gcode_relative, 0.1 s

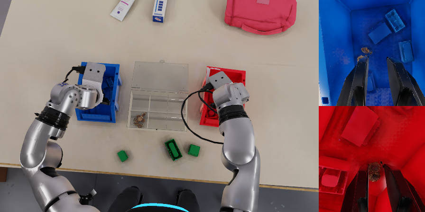R 370 -167 19, 14 -4 -99, 54 -84 11, 18. L 352 228 58, 41 11 -90, -3 -99 -14, 21. Camera 112 6 767, 30 4 -95, 13 -99 0

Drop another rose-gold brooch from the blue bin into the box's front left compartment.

T1 G91 G1 X-0.9 Y-0.4 Z4.7 A-0.2 B0.5 C0.0 S4.7
T2 G91 G1 X-0.4 Y4.0 Z-3.1 A0.2 B0.1 C1.2 S20.6
